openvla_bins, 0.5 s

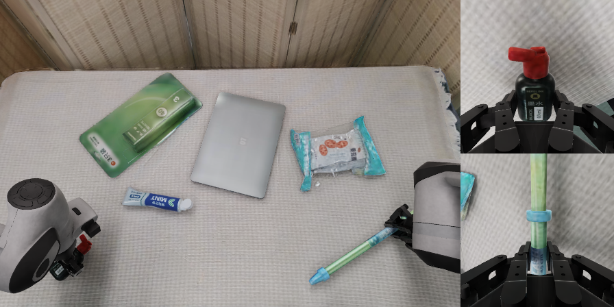R 405 186 803, -16 14 98, 49 87 -4, 19. L -397 264 791, -21 61 77, 75 60 -27, 45. Camera 863, -3 -41 -91

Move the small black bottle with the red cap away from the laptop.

128 130 132 128 129 128 12 128 130 132 128 128 128 34
